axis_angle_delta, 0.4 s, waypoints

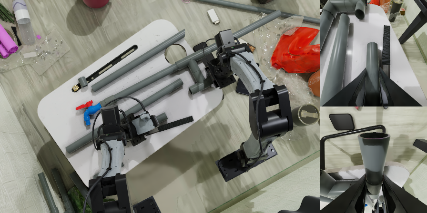R 302 -254 18, -1 26 -96, -100 1 1, 33. L 267 18 15, -2 -72 -69, -100 2 1, 25. Camera 151 42 1285, 12 -7 -99, -46 -89 0

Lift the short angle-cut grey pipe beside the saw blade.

right position: 0.0 0.0 0.0; gripper: 0.0
left position: 0.7 -1.5 2.6; rotation: 0.99 -0.10 0.10 4.3; gripper: 0.0
